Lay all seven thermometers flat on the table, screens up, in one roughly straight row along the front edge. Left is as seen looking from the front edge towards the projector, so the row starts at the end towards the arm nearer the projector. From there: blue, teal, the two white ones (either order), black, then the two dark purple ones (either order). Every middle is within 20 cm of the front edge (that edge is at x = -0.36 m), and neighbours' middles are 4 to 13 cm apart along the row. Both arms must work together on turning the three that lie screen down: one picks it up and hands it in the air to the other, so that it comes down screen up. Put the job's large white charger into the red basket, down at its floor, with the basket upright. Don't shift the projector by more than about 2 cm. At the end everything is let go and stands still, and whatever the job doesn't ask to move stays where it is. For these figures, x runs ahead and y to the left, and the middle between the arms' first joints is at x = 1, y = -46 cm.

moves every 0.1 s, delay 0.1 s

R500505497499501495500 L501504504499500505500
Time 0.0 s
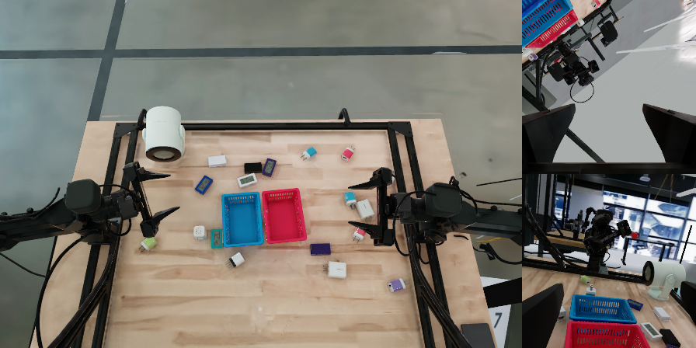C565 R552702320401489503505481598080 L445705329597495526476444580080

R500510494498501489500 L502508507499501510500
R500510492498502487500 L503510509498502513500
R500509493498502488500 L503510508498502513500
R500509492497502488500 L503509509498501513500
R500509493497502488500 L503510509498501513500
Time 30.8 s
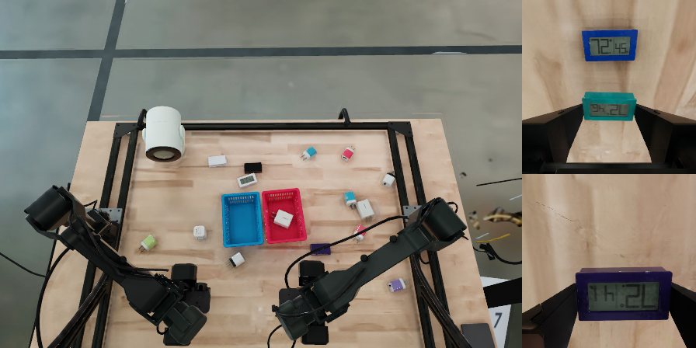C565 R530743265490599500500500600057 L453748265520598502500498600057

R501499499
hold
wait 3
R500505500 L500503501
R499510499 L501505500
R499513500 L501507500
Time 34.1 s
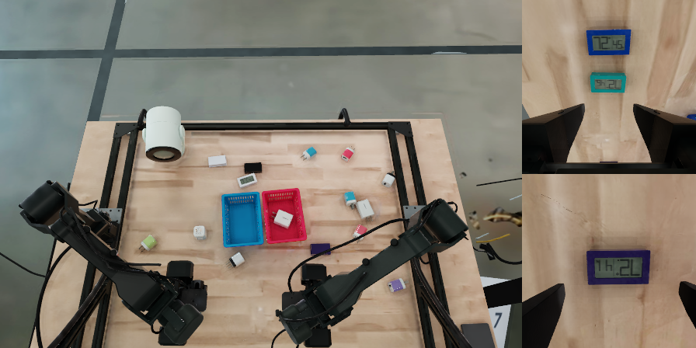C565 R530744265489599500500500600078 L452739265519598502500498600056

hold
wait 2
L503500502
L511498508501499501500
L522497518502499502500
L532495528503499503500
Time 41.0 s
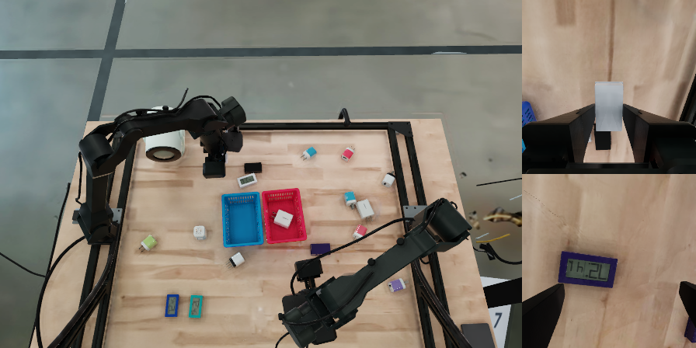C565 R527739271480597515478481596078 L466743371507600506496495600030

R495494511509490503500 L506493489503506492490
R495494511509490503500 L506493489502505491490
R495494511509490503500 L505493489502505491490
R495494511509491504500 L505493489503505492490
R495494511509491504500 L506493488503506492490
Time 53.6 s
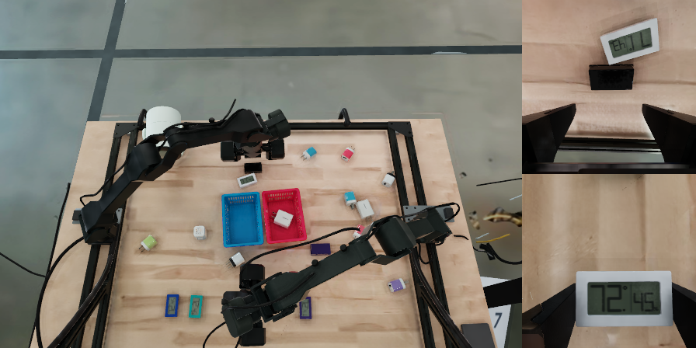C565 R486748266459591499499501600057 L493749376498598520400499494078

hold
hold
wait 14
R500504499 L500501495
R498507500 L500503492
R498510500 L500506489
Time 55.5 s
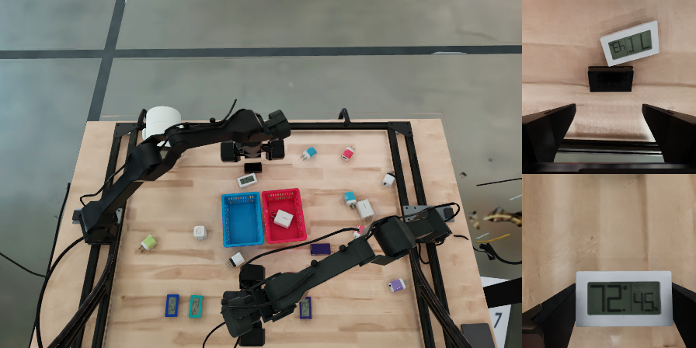C565 R486750265459591499500501600057 L493749374498598519400499493078

R497509501 L501507490
R497508501 L500509492
R497509501 L500510493
R498509500 L500512496
R498509500 L500513499
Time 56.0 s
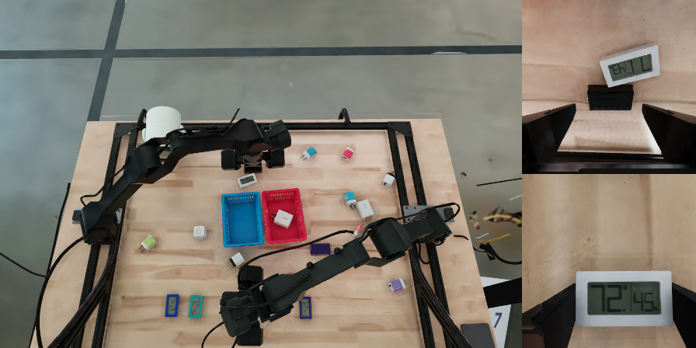C565 R485754266459591499500501600057 L493754370498598520400499493078

R498508500 L500509500
R498506500 L500507501
R500504500500500500514 L499504501500499501464
R500501500500500500514 L500503501500499501464
R500500500500500500511 L500500501500500500476
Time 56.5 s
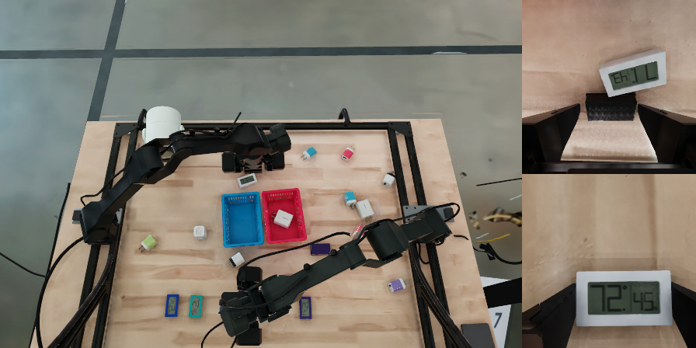C565 R484757266459591500500501600068 L493757370497598520400498492055

L500500500500500500489
L500501499500501500489
L500500500500500500489
hold
R501495500 L500494499
R503489500 L500489499
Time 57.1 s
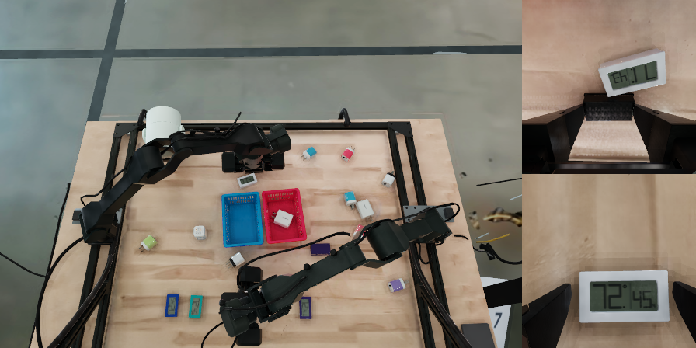C565 R484757266459591500500501600069 L493757370497598520400498492055

R503484501 L500485498
R503484500 L500485498
R503486500499500500489 L500486498
R503484501499500500489 L500486499
R502490500500500500492 L500491499
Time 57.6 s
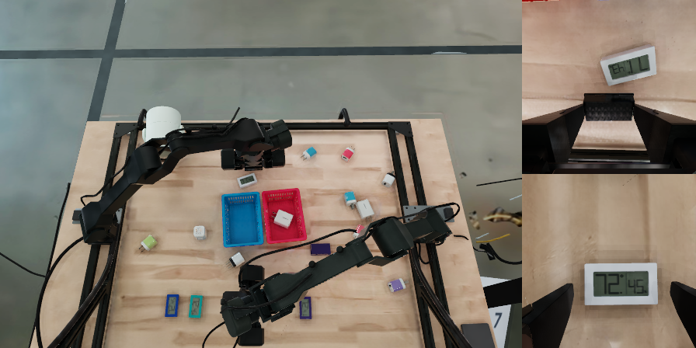C565 R486749266459591499500501600060 L493750370497598519400498493055

R500495500 L499497500
hold
hold
hold
hold
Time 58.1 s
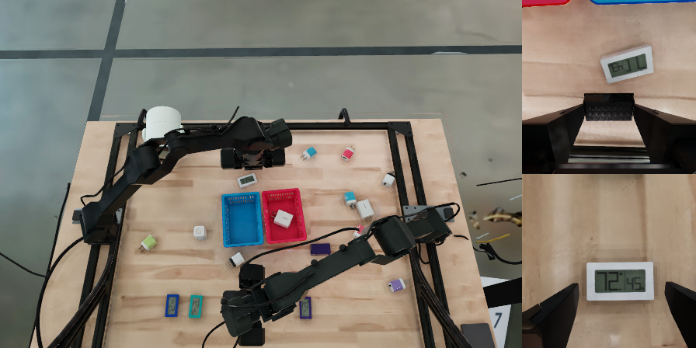C565 R486748266459591499500501600058 L493749369497598520400498493055

hold
R501495503499501503500 L500495497498500496490
R503491505498503505500 L500491493497500493490
R505491508497504506500 L500490492496499491490
R504490510497504506500 L499491490495499492490
R504492510497503506500 L499492488495499492490
R504492510497503506500 L499491488496500492490
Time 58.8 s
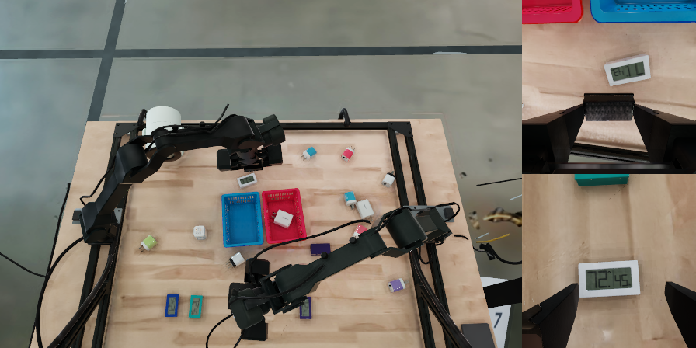C565 R487744269450587498505505600058 L493744365510599513401511491055

R505493511497503505500 L499493489496500492490
R505493511497503505500 L499492489496499491490
R504493511497504506500 L499493488495499491490
R504494511497504506500 L498493488495499492490
R504493511497503506500 L500492488496500492490
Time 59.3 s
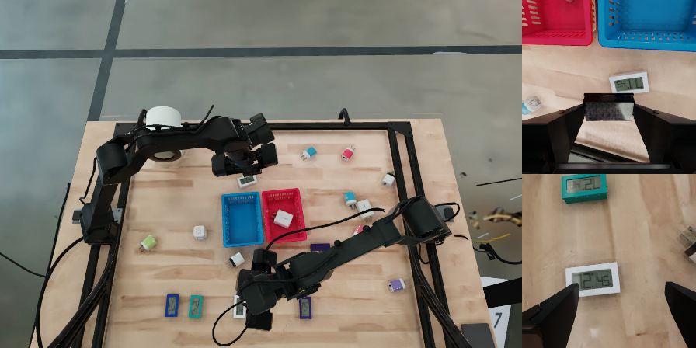C565 R489740275442581497511511599058 L492740360524597506404525488055

R505493511498503506500 L499493488496499491490
R504493511498503506500 L499493487495499491490
R504493511497504506500 L499493487495499491490
R504494512497504506500 L499493488496500492490
R505494512497503506500 L499493488496499492490
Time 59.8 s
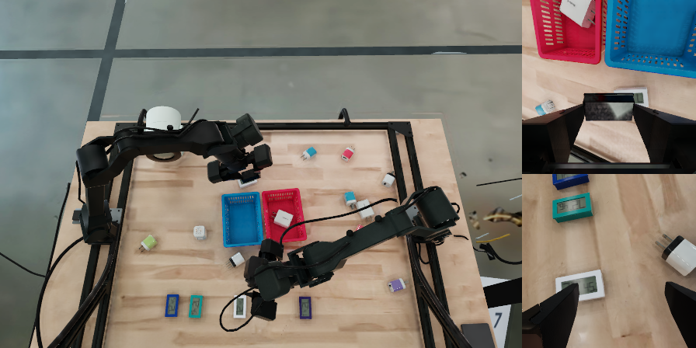C565 R491737280433574497515517597058 L492736354538592500409538484055

R503493512497503506500 L500493487496499492490
R504493512497503505500 L499493488496499491490
R504492512497503506500 L499493488495500491490
R504493512497504506500 L499493487495500492490
R504493511497503506500 L500492487496499492490
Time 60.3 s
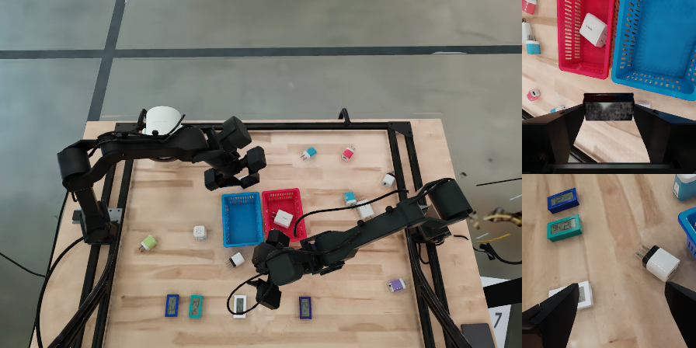C565 R493733286426567498518524595058 L491732348552585494416550480055

R504493512497503506500 L499493487496499492490
R504494513497504506500 L499493487495499491490
R504494511497504506500 L499493487495500491490
R503493511497503506500 L499493487496500492490
R503494512498503506500 L499493488496499492490
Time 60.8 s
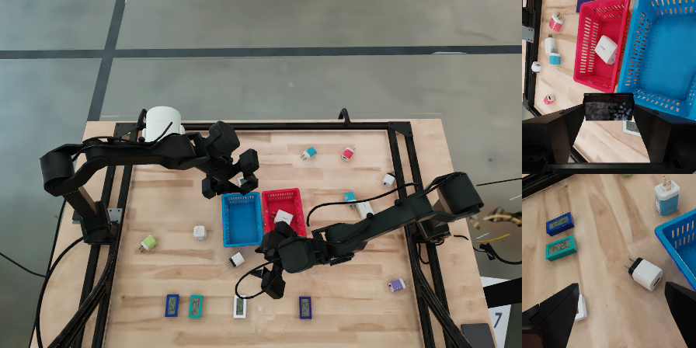C565 R494730292419559499521530593058 L491728342564576489424560474055

R503494512498503506500 L499494488496499492490
R504493513497503506500 L499494488495499491490
R504493512497503506500 L500493487495500491490
R504493512497504506500 L500493487496500492490
R503494512497504506500 L500492487496499492490
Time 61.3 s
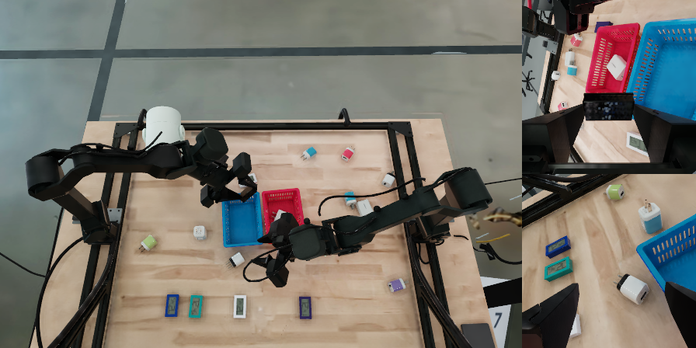C565 R496727298413550502523537590058 L491725336575565485434568468055

R503494512497503506500 L499493487496499492490
R503493512497503506500 L499493487495499491490
R503493511497503506500 L500493487495499491490
R503493512497503506500 L500494487496500492490
R503494513497503506500 L500493487496500492490
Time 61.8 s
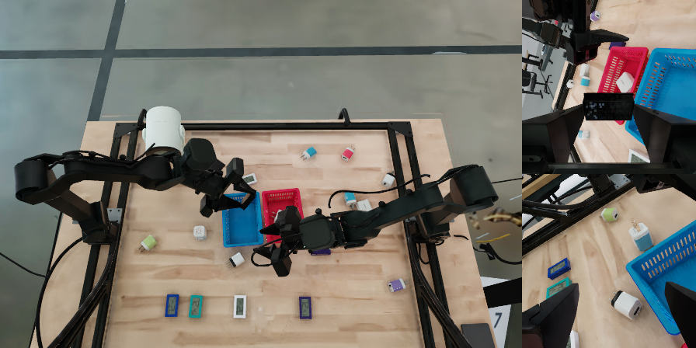C565 R497724304409540505525544586058 L491721330584552482445575462055

R503494512497503506500 L500493487496499491490
R503494512497503506500 L500493487495499491490
R502493513497503506500 L500494488495499492490
R502493513498503506500 L501494488495499492490
R501493513497504506500 L501493488496499492490
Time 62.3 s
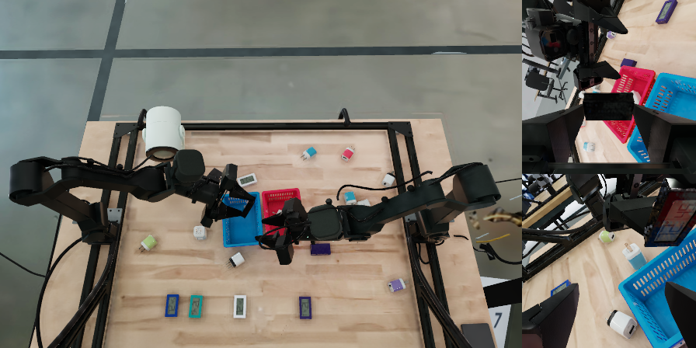C565 R498720311405531509524551583058 L491717323591537480458579456055

R500494512497504505500 L502493487496500491490
R498494512497503505500 L504495489496500492490
R497495509498502505500 L505496490496499493490
R497497506499502504500 L504499493497499495490
R496499503 L504500496499499497490
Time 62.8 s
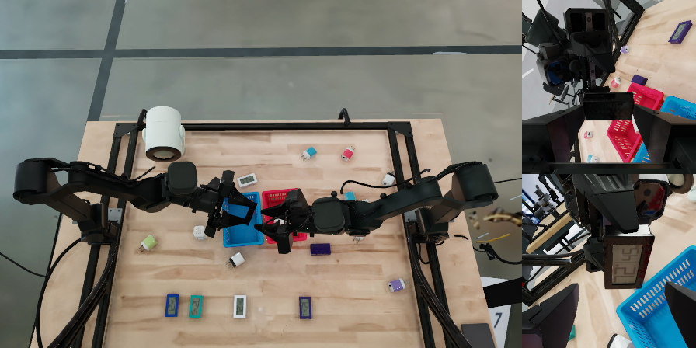C565 R497717315403523513524556579058 L493715318595524479469581450055

R496500503 L505501498
R495499503 L505500498
R496499502 L505500499
R496499501 L505500499
R496499501 L504501498
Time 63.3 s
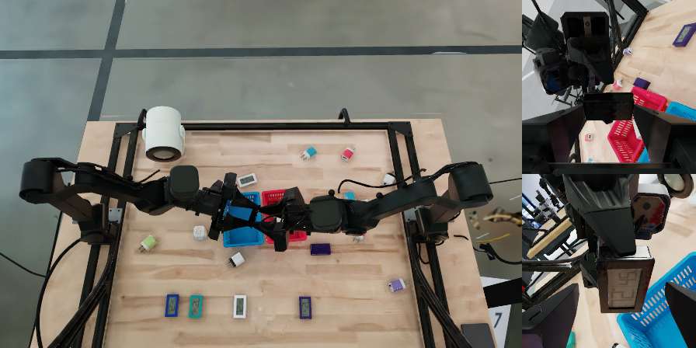C565 R495717317403522514524556579058 L495715317595523479469581450055

R497500501 L503500499
hold
hold
hold
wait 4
R500500499500499500460
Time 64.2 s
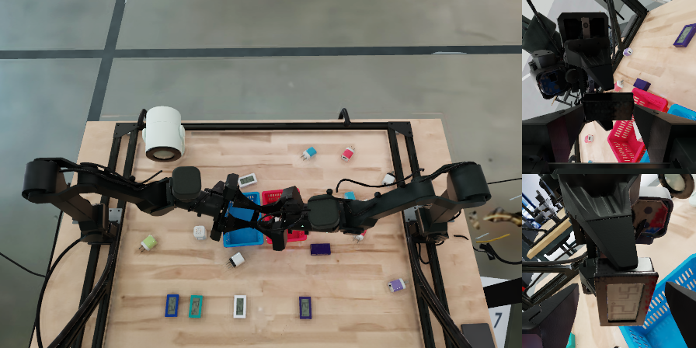C565 R494717317403522513524557579058 L496715316595523479469581450055

R500500500500500500461
R500500500500500500473
R500500500500500500487
R500499500500500500488
R500500499500500500488
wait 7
L499501500500500500520
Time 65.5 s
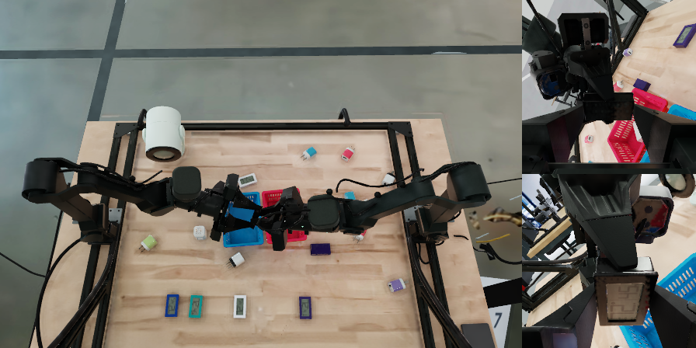C565 R494717317403523513524557579032 L496715316595523479469581450055

L499500500499500500520
R505501498 L494499503500500500515
R511502497 L490499503
R512505493496501496490 L489501506501500504500
R510506490493502492490 L490503508501501508500
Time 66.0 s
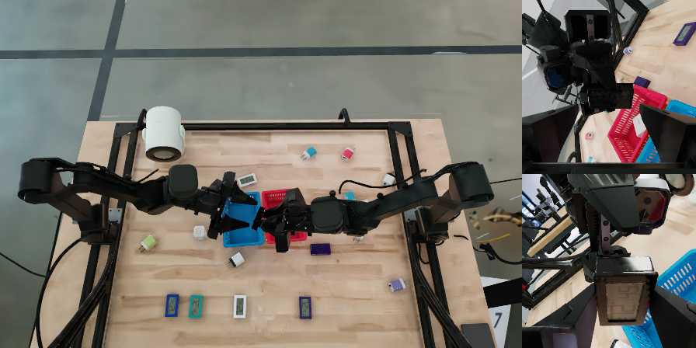C565 R497718315404524513525557579032 L493715318595525480468581450072

R506506489492503490490 L493505510502501510500
R504507489492503490490 L496505511502500509500
R503507488492503491490 L497505511502500509500
R502507488492503491490 L498505511502500509500
R502507487492503491490 L498506511502501509500
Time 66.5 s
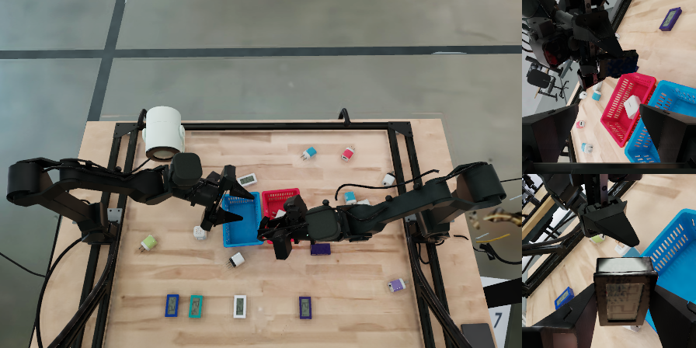C565 R499721309410542513539561569032 L490718324589541480455576453072

R501507487492503491490 L498507510502501509500
R501508487492503490490 L499506511502500509500
R501508487492503490490 L499507511502500510500
R501508487492503490490 L499507511502500510500
R501509488492503490490 L499508511502500510500
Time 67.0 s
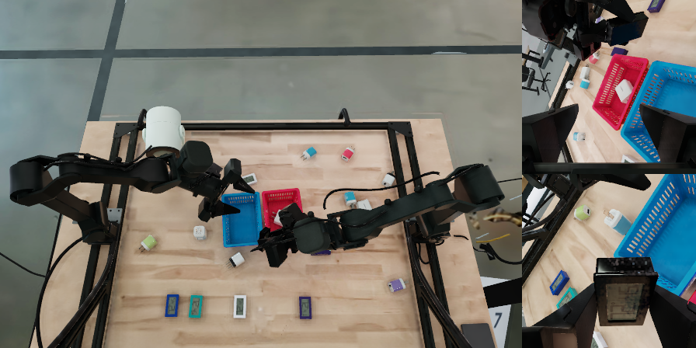C565 R500725303419558512553562558032 L490721329581555481443569456072

R501508487492503490490 L499507512502500510507
R500508488492503491490 L499507511502500510507
R500507487492503491490 L499507511502500509505
R500508487492503490490 L500507511503500509500
R501508487492503490490 L500507511503501509500
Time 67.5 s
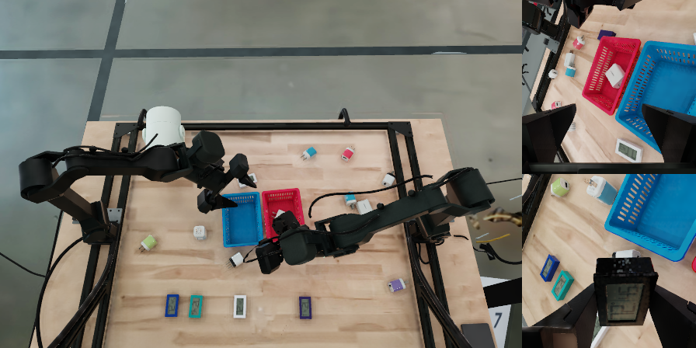C565 R500729296431572508566559546032 L489724335571568484432560458078

R501508487492503490490 L499507511502500510500
R500507487492503491490 L500506511502500510500
R500507487492503491490 L500507511502500510500
R500508486492503490490 L500507511502500509500
R500508488492503490490 L500507511502500509500
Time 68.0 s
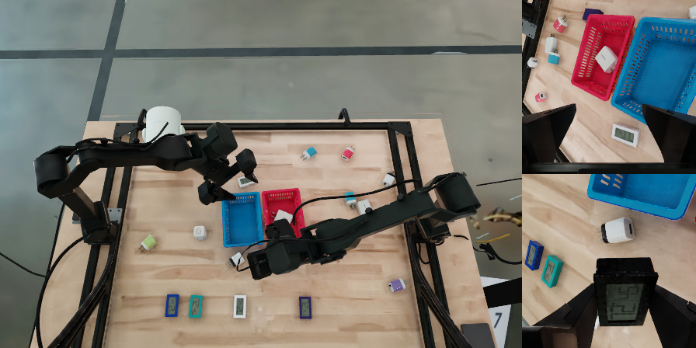C565 R500732290444583501578553535032 L489727340559580486423550461078

R500508487492503491490 L499507511502500509500
R500507487492503491490 L499507511502500509500
R500507487493503490490 L500507511502500509500
R500507488492503490490 L501507511502500510500
R500507487492503491490 L500507511502500510500
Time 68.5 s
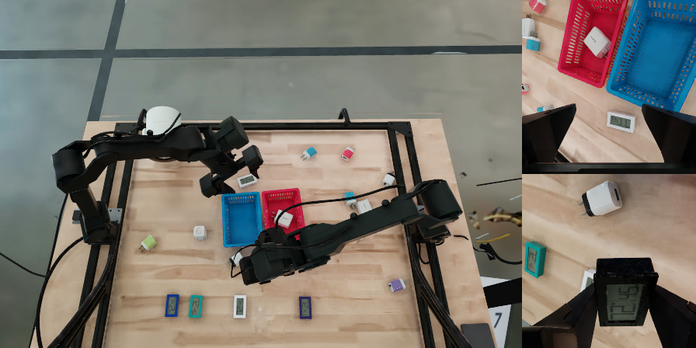C565 R501736283458590493587542524032 L489731346545589488415538462078

R500507487492503491490 L500507511502500509500
R500508487492502490490 L499508511502500509500
R500508488492503490490 L499508510502501510500
R499507488492503491490 L500508510502501510500
R499507487492503491490 L501507510502500509500
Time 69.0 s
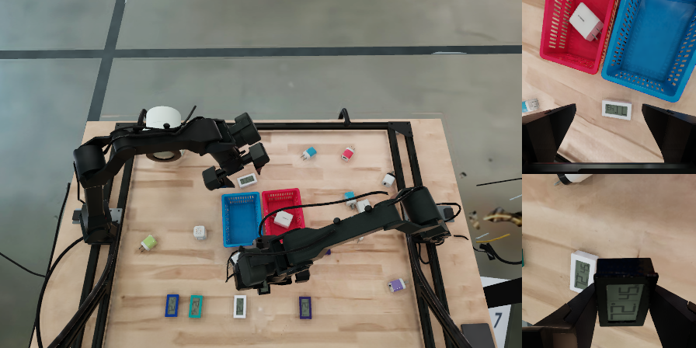C565 R500739277472594482594530513032 L489734351529595491410525465078

R499508487492503490490 L500507510502500509500
R500508488492503490490 L500507510502500509500
R500507488492503491490 L500508510502500509500
R499508488492503491490 L500509509502500510500
R500506493495502494490 L499505506502500506500
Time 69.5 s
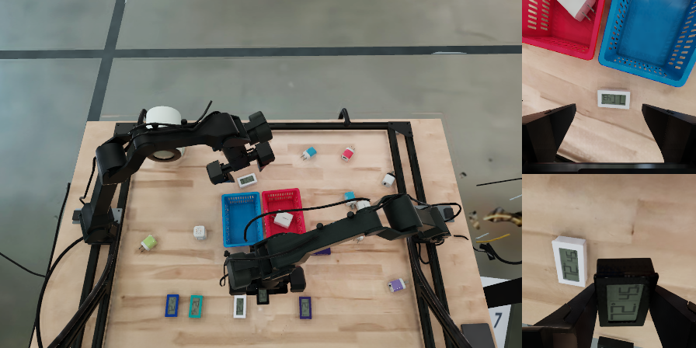C565 R500743271487595471599516505032 L489738356514599495407511465078

R500504494496501495490 L500505505501500505500
R500505493496502494490 L500506505501500506500
R500506493496502494490 L500506505501500506500
R500504496497501496490 L499504503501500504500
R500503497497501497490 L500503502501500503500
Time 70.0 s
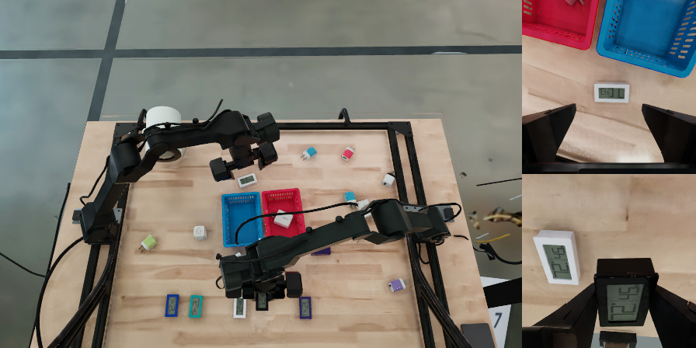C565 R500746268494593465600507501032 L489741358506600497406504465078

R500503497497501497490 L500504501501501503500
R500504496497501497490 L500505501500500503500
R500504497498501497490 L500504502500500503500
R500504497497501496490 L500504502501500504500
R500503498498501497490 L500503501501500503500
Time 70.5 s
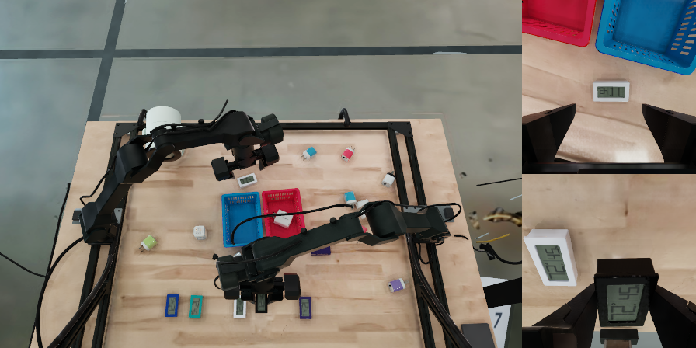C565 R500747267498592461600502500032 L489742359500600498406499466078

hold
hold
hold
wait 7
R500503500 L500505500
R500505499 L500511500
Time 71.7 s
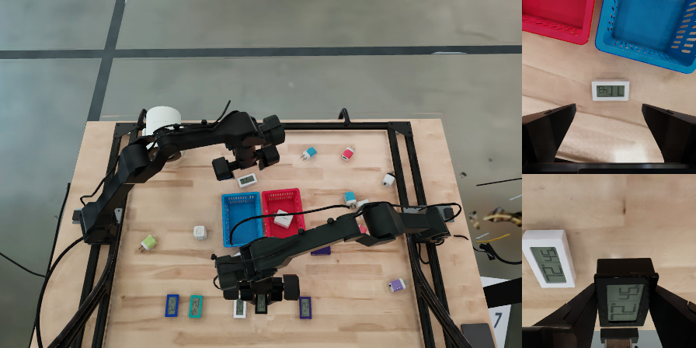C565 R500748266499592460600501499032 L489743359499600498406498466078

R500508499 L500514500
R501509498 L499514500
R500508498 L499513500
R501509499 L500513500
R501508498 L500512500
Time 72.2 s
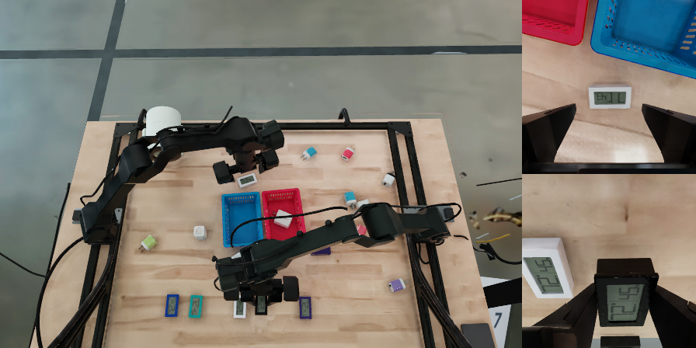C565 R500751266499592460600501499032 L489750359499600498406498466078

R501509498 L500513500
R500508498 L500513500
R500508499 L499514500
R501508499 L500511500
R500507499 L500508501
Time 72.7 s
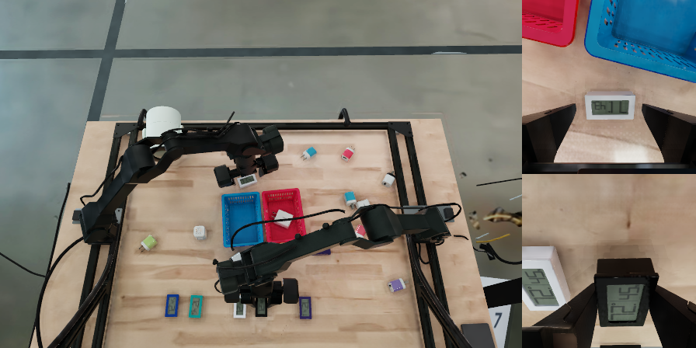C565 R500755265499592460600501499032 L489756359499600498406498466078

R501505499500500499515 L500503501500500500465
R501502499500500499515 L500502500500500500465
R500500500500500500512 L500500500500500500475
L500500500500500500487
L500500501500500500487
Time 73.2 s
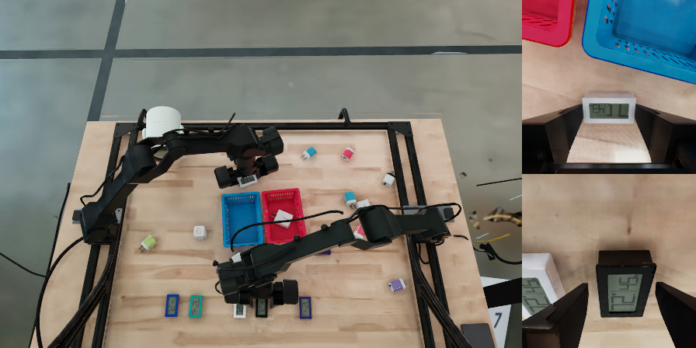C565 R500756265499592460600501499045 L489757359499600498406498466057

L500500500500500500487
hold
R501496500 L500494500
R501492501 L499488500
R501489502 L501485500
R500488502 L500484500
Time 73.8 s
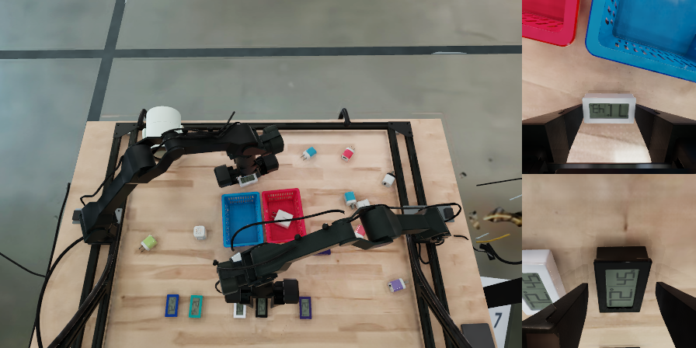C565 R500754265499592460600500499045 L488754359498600498406498466057

R500489502 L501484501
R500489502 L499485500
R499489503 L500485500
R500489502 L500485500
R500488503 L501484500
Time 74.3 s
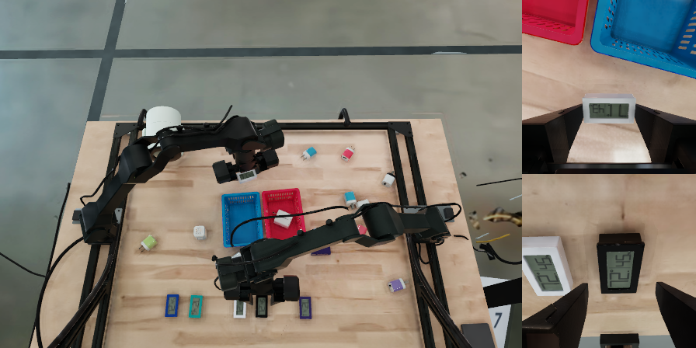C565 R500749266499592460600500499045 L488747359498600498406498466057

R500488503 L500484500
R499488503 L499485500
R500489502 L500484500
R501489502500500500508 L500484499
R500488503500500500508 L500485500
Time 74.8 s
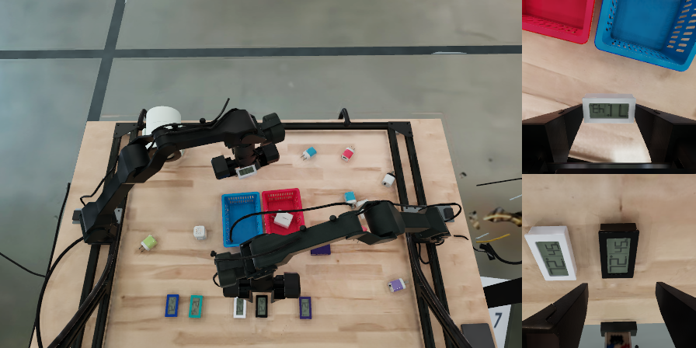C565 R500743267499592460600500498048 L488739359498600498406498466057

R500492501500500500505 L500491500
R499497500 L501496500
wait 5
R500499500501499501500
R501499502501497502500
R503499504502495505500
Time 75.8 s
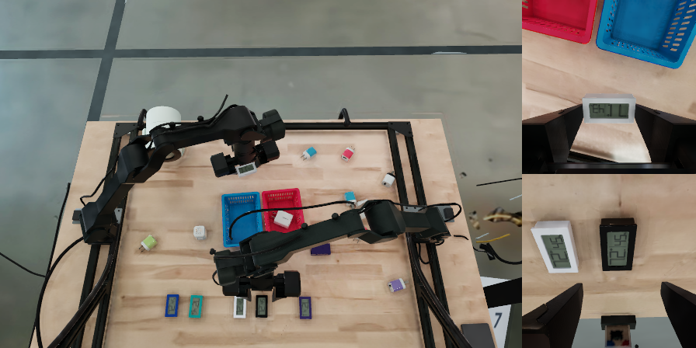C565 R500741268499592461600501500053 L488737359499600498406498466057

R504498506503492508500
R505497508504489509500
R507497510505487511500
R510497511506485513500
R511498513507483515500
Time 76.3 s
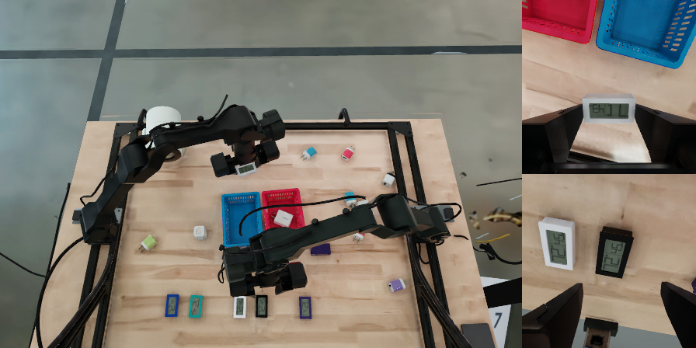C565 R503740272490593465597517520053 L488737359499600498406498466057

R513498515509481515500
R515498517510480516500
R518499518511480516500
R521501519512479517500
R524503520513479516500
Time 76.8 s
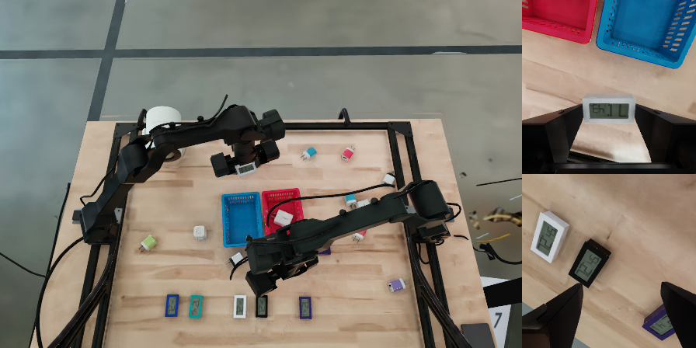C565 R511740281475593474576535555053 L488737359499600498406498466057

R525504520514479516500
R526504521515479516500
R527507522516480515500
R528508521516481513500
R528509521516482512500
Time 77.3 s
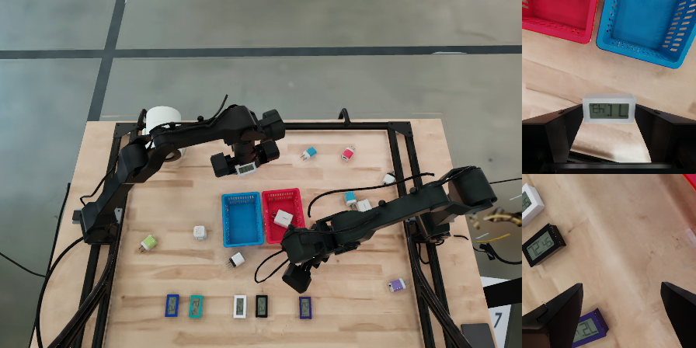C565 R524742291459590484540533586053 L488737359499600498406498466057

R528510520516482512500
R527511519516484511500
R525510517515486510500
R524510517514488508500
R521509514513489507500
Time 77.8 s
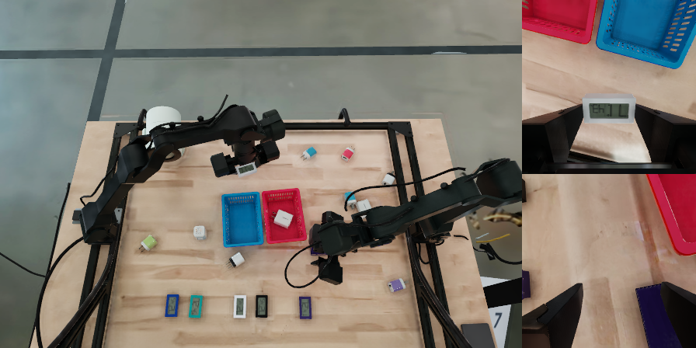C565 R537746301446584493510514598053 L488737359499600498406498466057

R518509512511491505500
R515508510509493504500
R511505507507495503500
R506502505504497502500
R503501502
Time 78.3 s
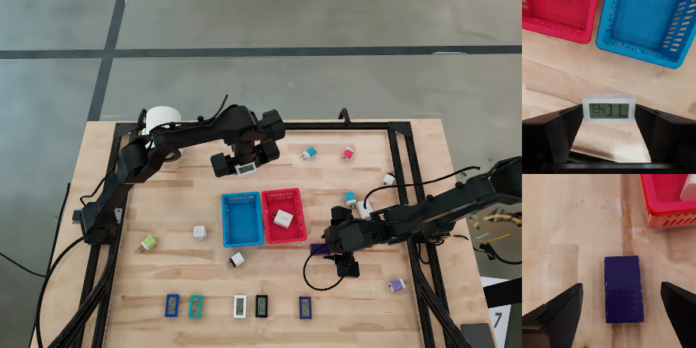C565 R544749305441581498497501600053 L488737359499600498406498466057

hold
hold
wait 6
L501500495500503500490
L505500480500511500490
L510500459500522500490
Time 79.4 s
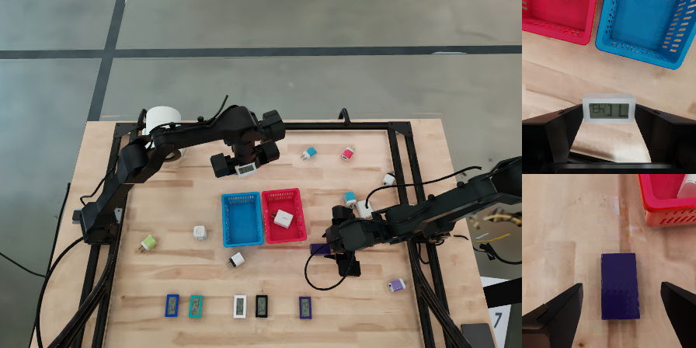C565 R544749305441581498497501600053 L489737356498600498404498471057

L512500440501532500490
L510501425501540499490
L505501413501547499490
L497502405500551500490
L487502403501554500490
